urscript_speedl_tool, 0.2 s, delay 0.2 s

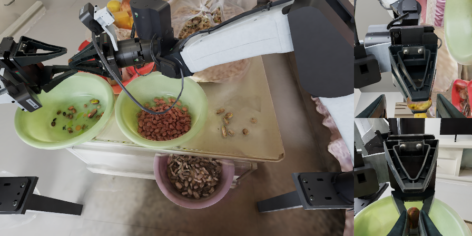R -216 258 303, -97 3 -25, -25 4 97, 11. L -236 252 298, 97 1 25, 0 100 -1, 47. Camera 437, 1 85 53, 100 -1 0

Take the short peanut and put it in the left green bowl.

speedl(in_tool([0.002, 0.005, 0.001, -0.02, 0.01, 0.00]), a=5) # right
rq_move(230) # right
speedl(in_tool([-0.002, -0.003, -0.002, 0.00, 0.00, 0.00]), a=5) # left
rq_move(133) # left
